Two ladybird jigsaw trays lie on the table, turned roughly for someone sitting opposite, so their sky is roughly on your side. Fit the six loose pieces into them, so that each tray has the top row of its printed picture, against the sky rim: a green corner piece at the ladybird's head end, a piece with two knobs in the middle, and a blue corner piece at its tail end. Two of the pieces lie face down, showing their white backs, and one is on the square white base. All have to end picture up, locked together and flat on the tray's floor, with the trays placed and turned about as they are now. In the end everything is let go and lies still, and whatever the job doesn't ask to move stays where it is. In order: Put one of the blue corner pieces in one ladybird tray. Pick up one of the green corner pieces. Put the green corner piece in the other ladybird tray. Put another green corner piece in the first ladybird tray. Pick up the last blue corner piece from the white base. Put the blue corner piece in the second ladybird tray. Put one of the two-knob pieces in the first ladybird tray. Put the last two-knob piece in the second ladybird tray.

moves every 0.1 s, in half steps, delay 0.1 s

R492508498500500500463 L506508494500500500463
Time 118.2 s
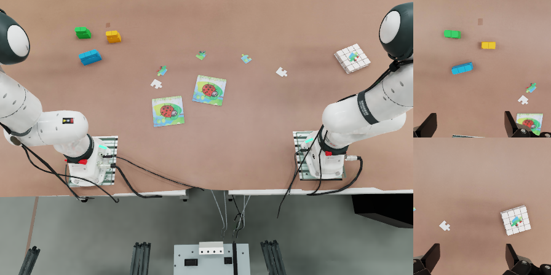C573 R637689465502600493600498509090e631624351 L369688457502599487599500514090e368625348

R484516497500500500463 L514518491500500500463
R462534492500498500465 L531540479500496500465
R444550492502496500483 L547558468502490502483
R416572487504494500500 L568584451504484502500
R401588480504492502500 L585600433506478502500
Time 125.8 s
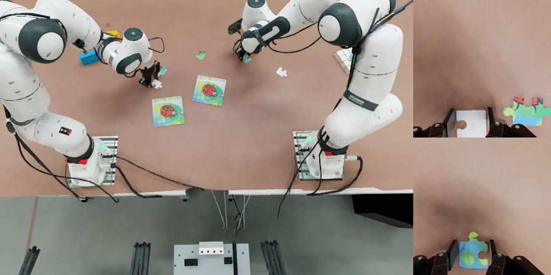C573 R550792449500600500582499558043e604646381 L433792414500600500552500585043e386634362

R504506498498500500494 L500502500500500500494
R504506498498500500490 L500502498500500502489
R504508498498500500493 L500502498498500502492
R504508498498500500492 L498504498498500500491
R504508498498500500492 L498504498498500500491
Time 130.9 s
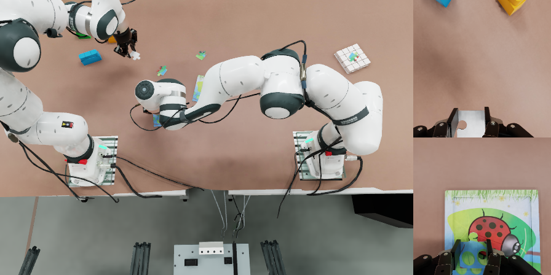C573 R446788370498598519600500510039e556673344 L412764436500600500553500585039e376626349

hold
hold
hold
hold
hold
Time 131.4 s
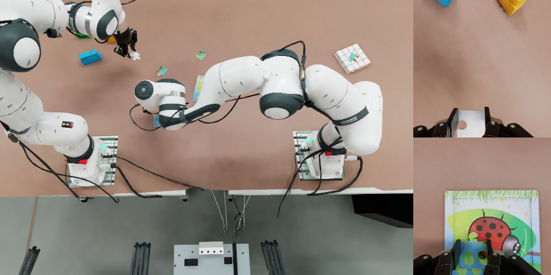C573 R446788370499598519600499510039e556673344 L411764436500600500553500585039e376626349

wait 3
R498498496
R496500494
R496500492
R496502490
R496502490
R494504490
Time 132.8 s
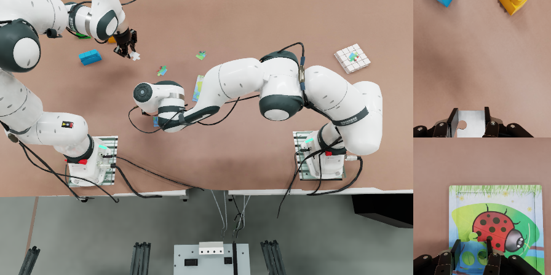C573 R445788368498598519600500510039e555674343 L411764436500600499553500585039e376626348

R494506490
R494506492
R494504494
R494504496
R496504498
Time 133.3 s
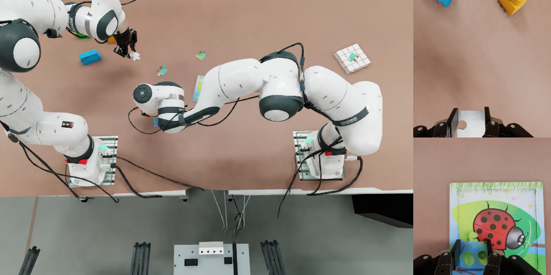C573 R444788367498598519600500510039e555674343 L411764436500600500553500585039e376626348

R496504498
R496504498
R496502498
hold
hold
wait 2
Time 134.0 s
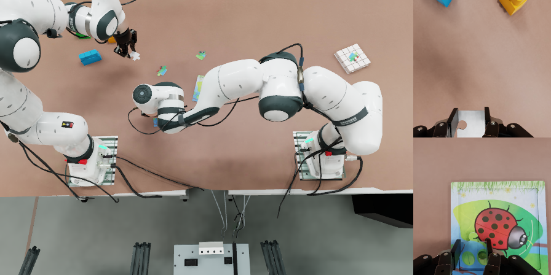C573 R444788367498598519600500510039e555674343 L411764436500600500553500585039e376626348

hold
R500502498
R498502496
R498502496
R498502496500498500490
R498502496
R496502496
R496502496
R496502496
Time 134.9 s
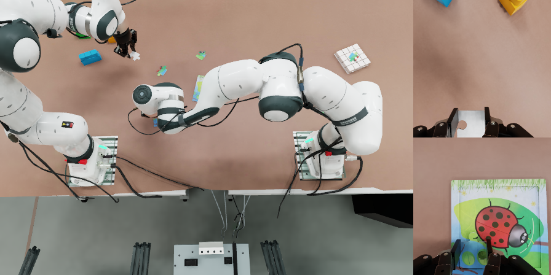C573 R444789366498598519600500510039e555675343 L411764436500600500553500585039e376626348

R496502496
R498502496
R498502496
R498500496
R496500496
R496500496
R498500496
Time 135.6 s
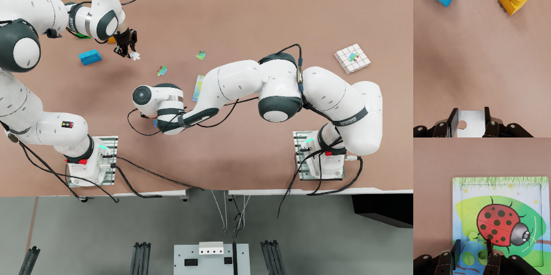C573 R443789365497598518599501510039e555675342 L411764436500600500553500585039e376626348

hold
hold
hold
hold
hold
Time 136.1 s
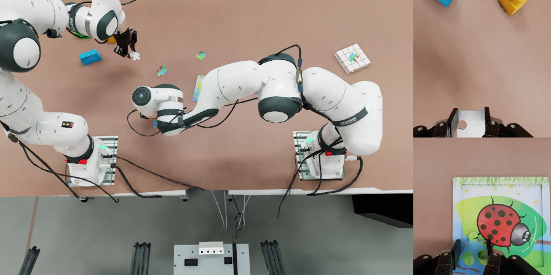C573 R443789364497598518599501510039e554675342 L411764436500600500553500585039e376626348

R502500504
R502500504
R502500504
R502500504
hold
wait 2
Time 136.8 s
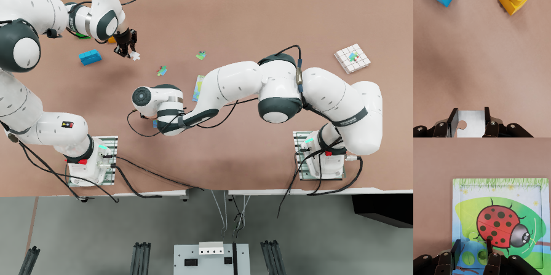C573 R443789364498598519599501510039e554675342 L411764436500600500553500585039e376626348

hold
hold
R500498498
hold
R502500498
R502500498
R502500498
hold
R502500496
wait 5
R502500500500500500514
R500500500500500500511
R500500500500500500511
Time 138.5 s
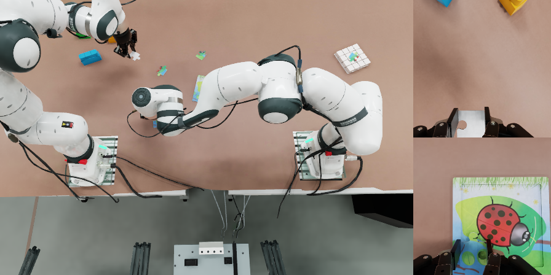C573 R443789364498598519599500510044e554675342 L411764436500600500553500585039e376626348

hold
hold
hold
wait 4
R504488502500500498519
R506478504498500496519
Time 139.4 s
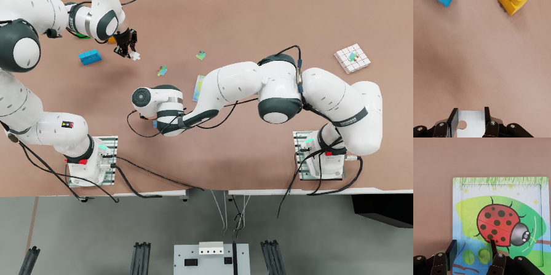C573 R443789364498598519599500510051e555675342 L411764436500600500553500585039e376626348

R519456519490498492518
R529436531485494487500
R552418556475488487500 L510498500496498502490
R569406569466484491500 L522494501494496504490
R590400590462478500500 L548486502482488503490
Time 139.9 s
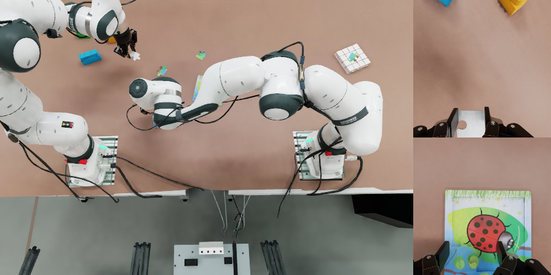C573 R447783370504599516599494512069e557672345 L412764436500600500552500585039e376626349

R612398599460474508500 L570478505470482501490
R630402599461470520500 L602470512460470494490
R636404598465468533500 L627468519457460486490
R638410596474466547500 L655466524455448476490
R640412594480464557500 L671464525453440468490
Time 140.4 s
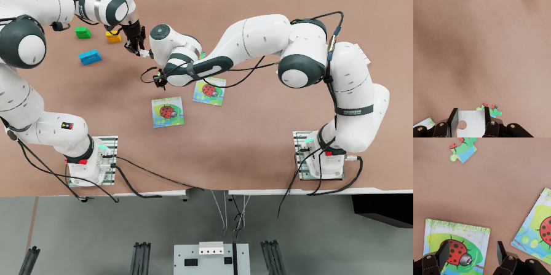C573 R463766395495600496596506528069e572656361 L427758435504598483537514592039e378629354

R638418594489466568500 L683462524454432460490
R608438558496476552500 L629474519465452471490
R602444558502480552500 L629472517465450467490
R571458529504486540500 L586478512475466477490
R562454541508486550500 L612468513471456465490
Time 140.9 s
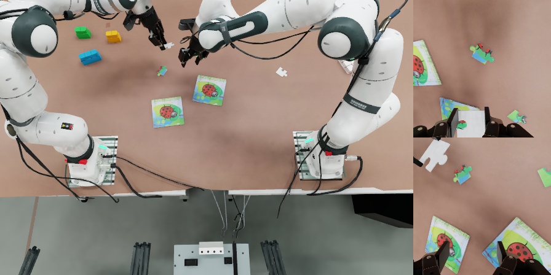C573 R482755414463591483581541542069e596641370 L454752437533589469507530595039e380635365

R558460542510492544500 L582474511479468473490
R570454561514490553500 L609466516474454461490
R570458559514494545500 L579476517481466469490
R571456569518494553500 L599474520476456455490
R562460561518498547500 L567484517481468467490
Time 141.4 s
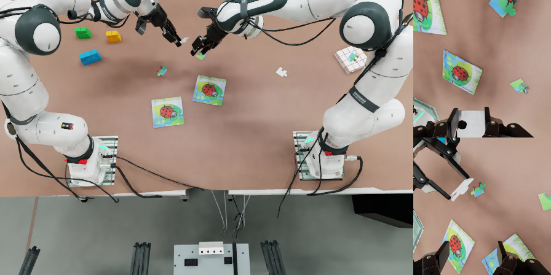C573 R490748425437576482561562549069e610638374 L473747438558575469491544590039e381637368

R561460571520498557500 L587480518476458455490
R546470560518500549500 L561486515483472465490
R538474562520500559500 L566486513482466449490
R522480545516502549500 L540490512490476462490
R520474551519502565500 L545490514486468447490
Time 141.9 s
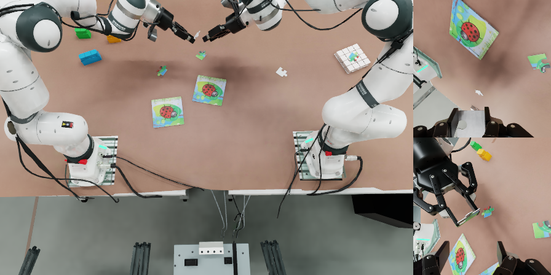C573 R500741437417554488538572558069e626641381 L488744439580554476484559579039e380640372

R510472546523506573500 L541488514486464439490
R502466548525508585500 L543486516485460427490
R494468542523512579500 L532492511491464430490
R486468539517516573500 L521488513497470432490
R483472533512514551500 L511484518502478450490
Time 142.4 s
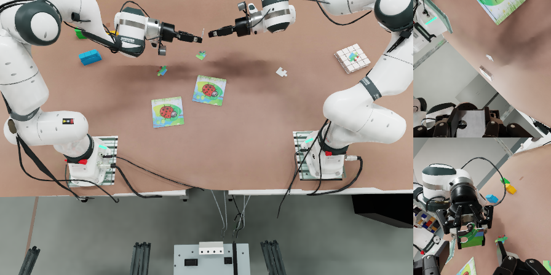C573 R502739443402518492508573568069e644657395 L496743438598520493491572569039e376646380

R481472525507512530500 L507480522505484464490
R485470517503510514500 L503474524507490478490
R490468512504508506500 L505470522507492484490
R496470508504506502500 L503468522506494488490
R498478506504506500500 L501470520506494490490
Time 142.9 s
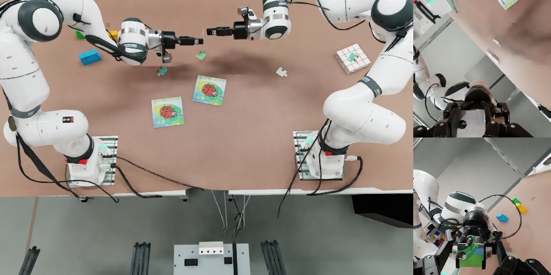C573 R499738446400500496497572569069e650672402 L498744438600505499497574568039e372652386

R502484506504506498500 L499474520506494490490
R502488504504506498500 L497476520506494490490
R504490504 L497480518506496492490
R506494502 L498488512504498494490
R508498500 L500494506
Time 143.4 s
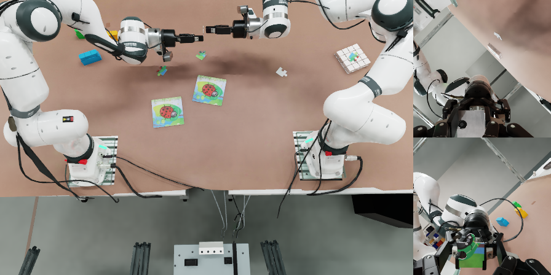C573 R498735447400499498498571570069e650672401 L497741441600502501498572570039e372652386

R508500496
R506502492 L504504500
R504504490 L504504500
R502502490
R502502492
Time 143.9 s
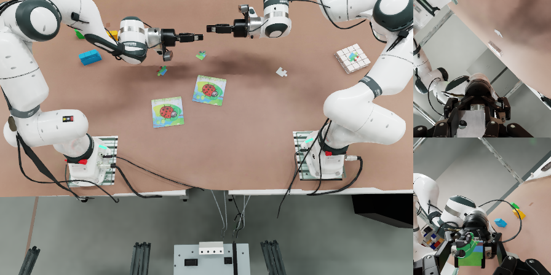C573 R499735447400500499499571571069e650671401 L497741441600500501499571570039e371653386

R502500494
R502500498
hold
hold
hold
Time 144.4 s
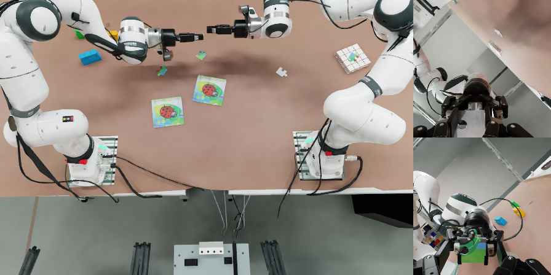C573 R499735446400501499500570571069e650670401 L498741441600500502499572570039e371653386

hold
R494500500
R492500500
R488500498
R484500497
R482498495502498500500
R480498495
R478500497
R478500499
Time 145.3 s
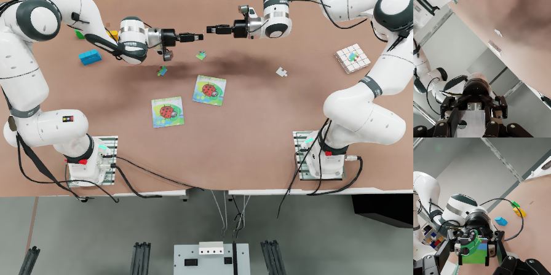C573 R499735446400500499499571571069e650670401 L498741441600500501499572570039e371653386

R478502501502498500488
R480502503502498500488
R480502505502500500488
R482502507
R484502507
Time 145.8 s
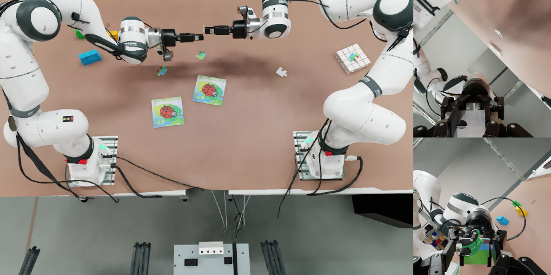C573 R498735445400500498499571571057e649670401 L498741441600500501499572570039e371653386

R484502509
R484502509
R484502509
R488502510
R492502508
R498504506
R502504506
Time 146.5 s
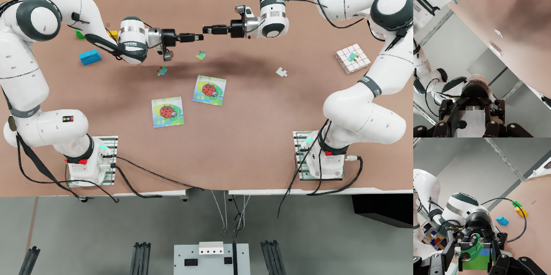C573 R495735445400501498499570572057e647670401 L498741441600500501499572570039e371653386

R504504504
hold
hold
hold
hold
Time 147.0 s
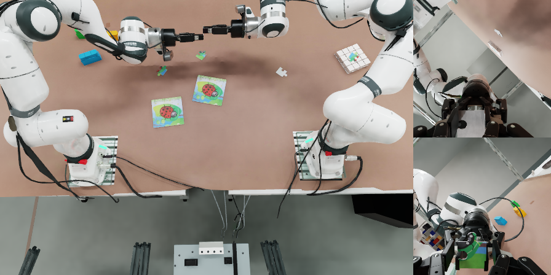C573 R496736446400501498500570572057e647670401 L498741441600500501499571570039e371653386

hold
R498498498500500502494
R498496498500500502494
R498496498500500502487
R498494498500500502492
R500494500500500502486
R500494500500500502492
